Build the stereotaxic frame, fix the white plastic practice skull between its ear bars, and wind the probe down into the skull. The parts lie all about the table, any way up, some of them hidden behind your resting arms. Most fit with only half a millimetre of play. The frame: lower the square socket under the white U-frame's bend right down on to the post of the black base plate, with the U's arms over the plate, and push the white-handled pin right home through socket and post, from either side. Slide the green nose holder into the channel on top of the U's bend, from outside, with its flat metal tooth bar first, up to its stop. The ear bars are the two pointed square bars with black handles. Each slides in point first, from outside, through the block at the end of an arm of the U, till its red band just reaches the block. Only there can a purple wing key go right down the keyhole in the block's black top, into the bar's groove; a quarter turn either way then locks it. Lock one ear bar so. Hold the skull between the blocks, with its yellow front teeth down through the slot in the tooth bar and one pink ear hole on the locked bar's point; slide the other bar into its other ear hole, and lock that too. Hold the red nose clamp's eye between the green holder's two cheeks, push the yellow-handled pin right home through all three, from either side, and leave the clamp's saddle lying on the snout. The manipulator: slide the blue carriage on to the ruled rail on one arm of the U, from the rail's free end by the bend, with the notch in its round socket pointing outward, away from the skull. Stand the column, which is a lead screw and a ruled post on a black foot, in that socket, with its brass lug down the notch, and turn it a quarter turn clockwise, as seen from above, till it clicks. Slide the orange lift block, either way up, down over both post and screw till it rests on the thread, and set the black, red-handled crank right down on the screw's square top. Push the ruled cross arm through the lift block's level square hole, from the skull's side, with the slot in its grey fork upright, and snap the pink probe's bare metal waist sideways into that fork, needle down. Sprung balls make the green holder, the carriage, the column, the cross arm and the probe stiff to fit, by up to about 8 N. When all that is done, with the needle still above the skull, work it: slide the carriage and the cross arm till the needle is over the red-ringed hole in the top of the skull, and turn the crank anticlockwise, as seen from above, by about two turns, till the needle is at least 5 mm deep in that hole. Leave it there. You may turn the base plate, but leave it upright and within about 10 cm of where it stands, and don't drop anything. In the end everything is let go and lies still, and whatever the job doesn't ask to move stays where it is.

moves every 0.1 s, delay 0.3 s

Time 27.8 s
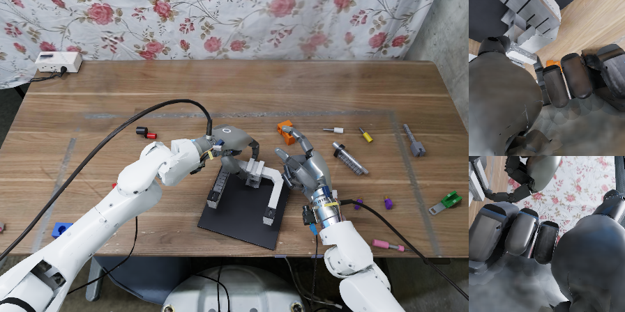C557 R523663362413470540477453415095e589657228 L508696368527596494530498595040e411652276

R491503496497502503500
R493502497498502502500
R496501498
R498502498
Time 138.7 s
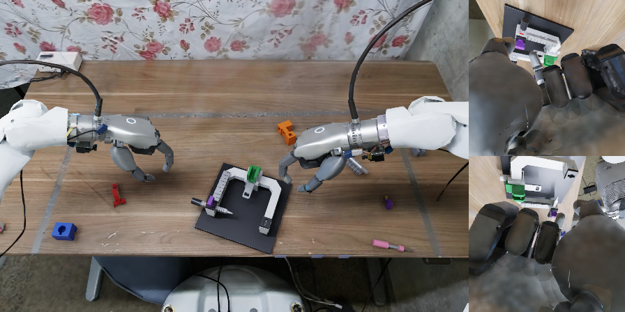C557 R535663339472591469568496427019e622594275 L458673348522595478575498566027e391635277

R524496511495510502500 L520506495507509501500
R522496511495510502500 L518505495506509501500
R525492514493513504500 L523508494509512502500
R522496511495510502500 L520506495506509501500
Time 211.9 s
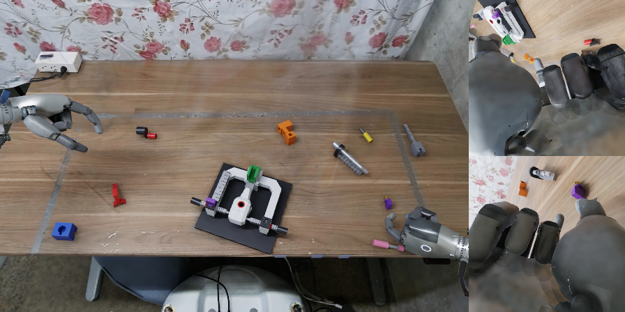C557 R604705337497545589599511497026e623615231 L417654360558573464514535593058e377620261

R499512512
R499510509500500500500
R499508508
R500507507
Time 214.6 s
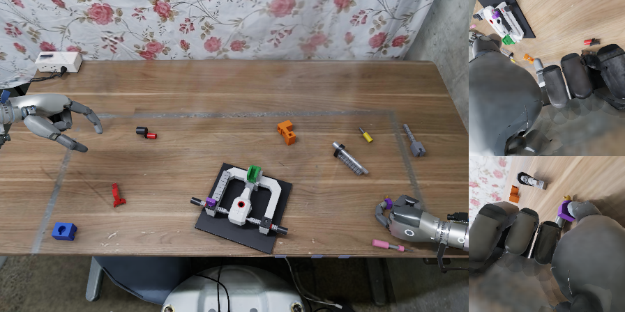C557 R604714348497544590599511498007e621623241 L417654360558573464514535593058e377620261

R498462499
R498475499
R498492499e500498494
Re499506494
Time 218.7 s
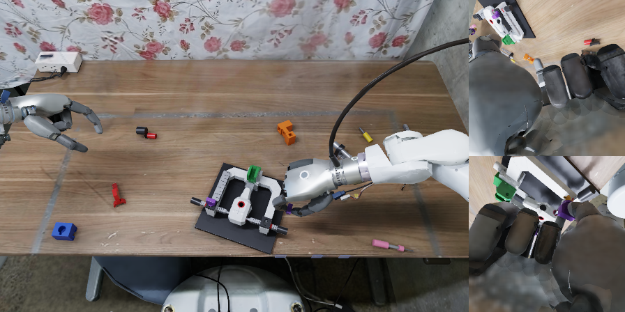C557 R528685331485599499591514461007e615624270 L417654360558573464514535593058e377620261

R485499497493501501495
R491500499496500500495
R493503500497501500495
R493505500497501501495
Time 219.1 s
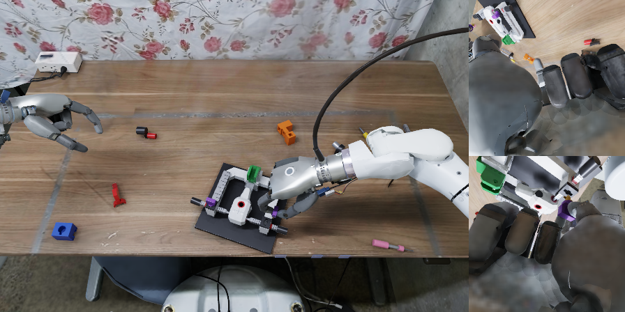C557 R520684329482598488590511457007e613626274 L417654360558573464514535593058e377620261

R494506499497501501495
R498506499
R500507500
R500509500
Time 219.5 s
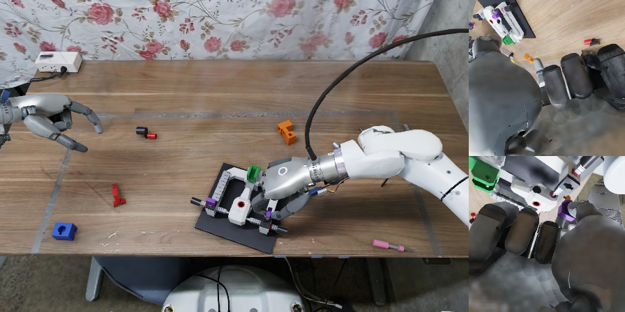C557 R517686328481597485589510456007e611627276 L417654360558573464514535593058e377620261

R500509499
R500506499
R500502499
hold
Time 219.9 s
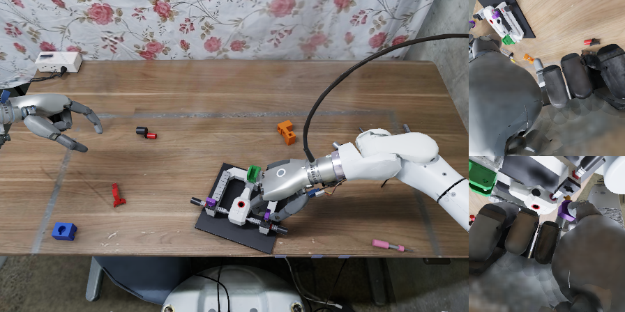C557 R517688329481597485589510456007e610629276 L417654360558573464514535593058e377620261

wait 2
R500504499
R500507499501501498495
R500509499
R500505500
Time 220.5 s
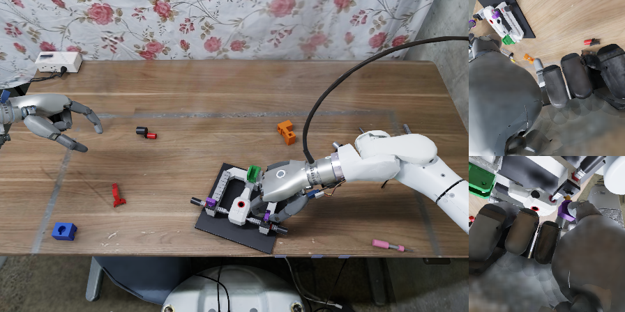C557 R517689329481597484589510456007e610629276 L417654360558573464514535593058e377620261

R501502501
R500502501
R500502501
R500502501
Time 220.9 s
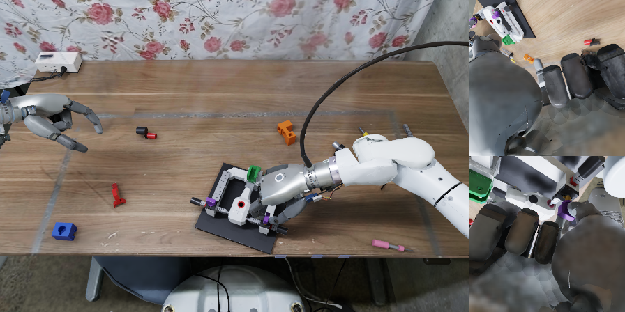C557 R517691328483597485589509455007e610630275 L417654360558573464514535593058e377620261

R500503501
R500503500
R501503500
R501502500
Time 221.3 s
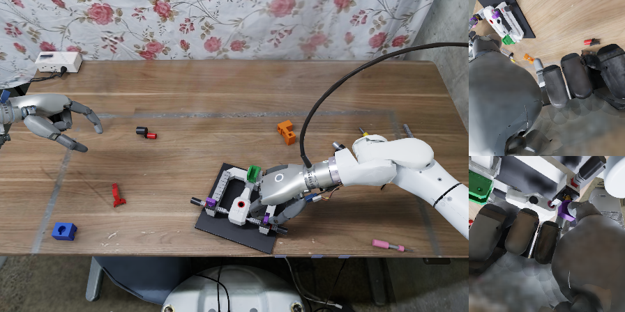C557 R517692328483597485589509455007e610630275 L417654360558573464514535593058e377620261

R500502500
hold
hold
R500503500
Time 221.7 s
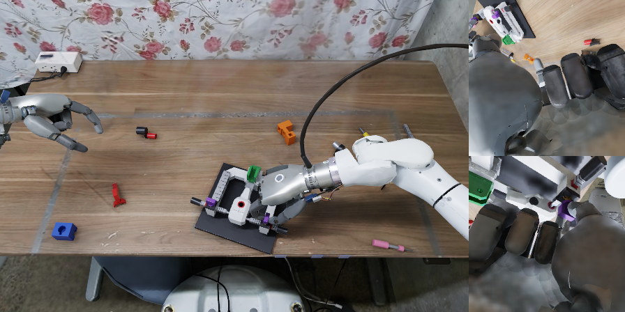C557 R517693328483597485589509455007e610631275 L417654360558573464514535593058e377620261

R500504500501501500495
R500504500
R500502500
hold
R500501500
R500502500
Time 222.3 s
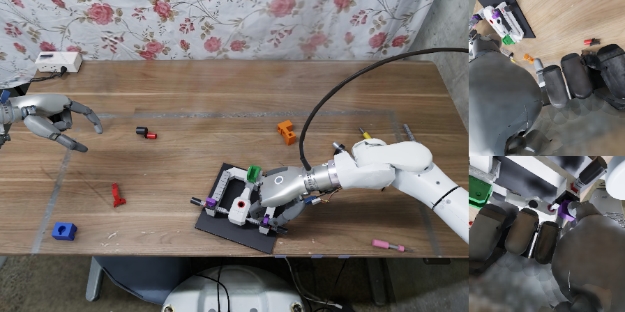C557 R517694328483598486589509454007e609631274 L417654360558573464514535593058e377620261

R500502500
hold
hold
hold
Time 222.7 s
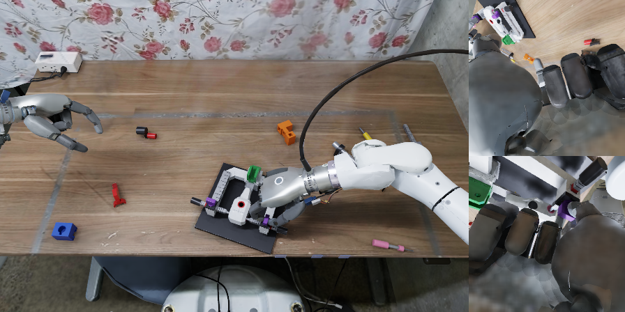C557 R517695328482598486589510454007e610631274 L417654360558573464514535593058e377620261

hold
R500501500500508500495
R500501500500516500495
R499500499500519500495
R499500499501519500495
R499500499501519500495
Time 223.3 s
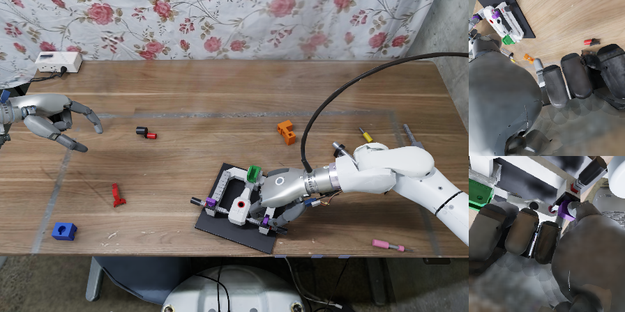C557 R517695329481597488583510445007e612630269 L417654360558573464514535593058e377620261

R499500499500518500495
R499500499500518501495
R499500499501519501495e503501469
R499500499500519500495e499509468
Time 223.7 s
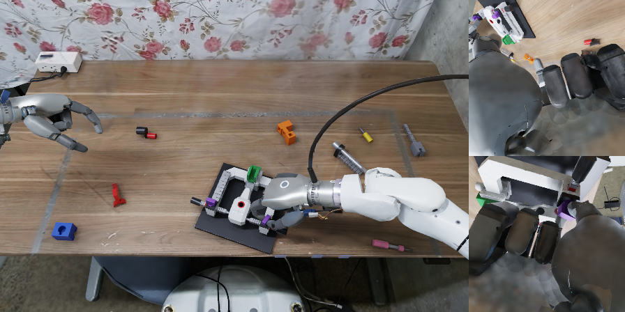C557 R517695329478597494566510425007e618626256 L417654360558573464514535593058e377620261

R500500499500520501495
R500500499500519501495
R499500499500519501495
R499500499500519500495e488522475
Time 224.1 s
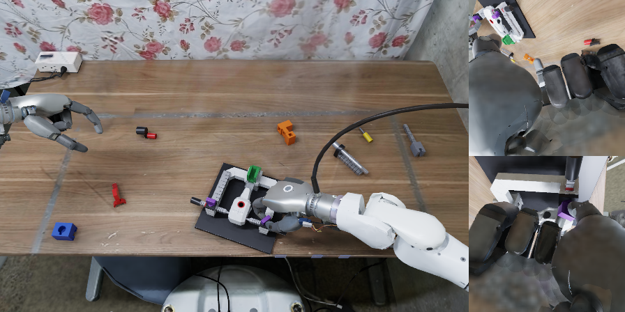C557 R517695329477597501543512410007e619627246 L417654360558573464514535593058e377620261

R499500499500519501495e484526476
R499500499500519502495
R498500498500519501495
R498500498499511501495
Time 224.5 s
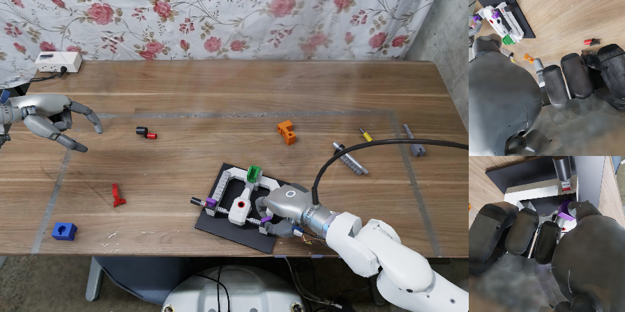C557 R517695329478597509517513402007e615633237 L417654360558573464514535593058e377620261

R497501498498503501495
hold
hold
R499500498
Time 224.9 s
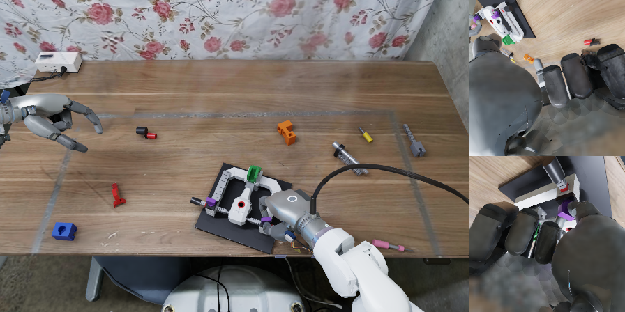C557 R517695329479597512501513401007e610641231 L417654360558573464514535593058e377620261

R499500498
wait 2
R500500499
R500500500
R500500500500500500517
R500500500500500500517
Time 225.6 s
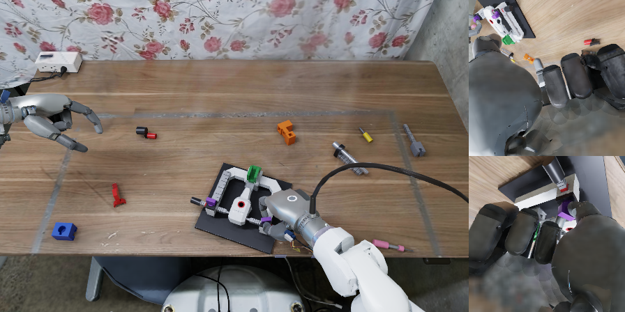C557 R517695329479597512501512401007e610641232 L417654360558573464514535593058e377620261

R500500500500500500511
R501499502
R501499502
R501499501
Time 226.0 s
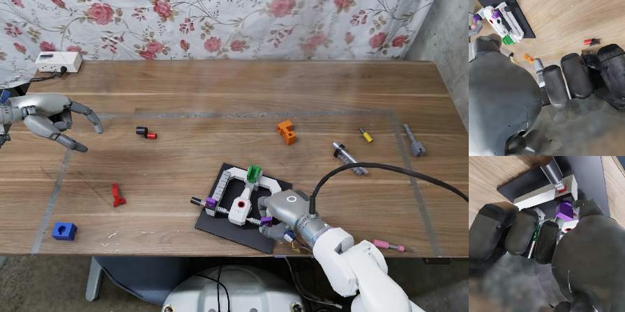C557 R517695329479597511501512401019e610640232 L417654360558573464514535593058e377620261

R501499501
R502492501
R503485500
R505469498
R506456497
R503467500
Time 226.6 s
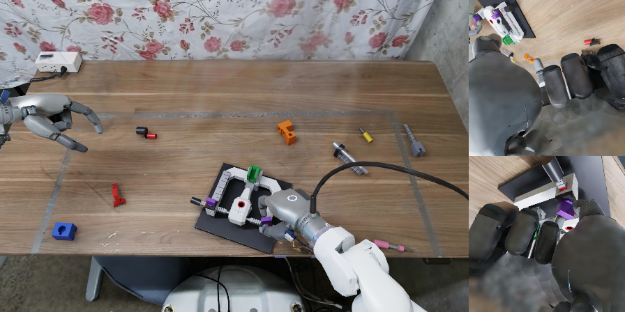C557 R517692329479597512501512401019e611639232 L417654360558573464514535593058e377620261

R501486501
hold
hold
hold
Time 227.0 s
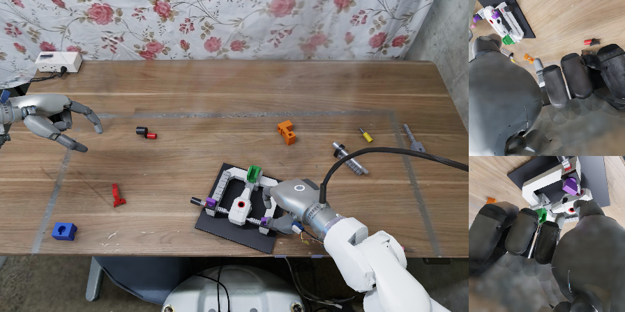C557 R518681328479597512501512401019e613636233 L417654360558573464514535593058e377620261

hold
R511494508498499503500 L511503496502504500483
R522488516495498507500 L521507493505508501483
R534481528497498506500 L528509491506510502494
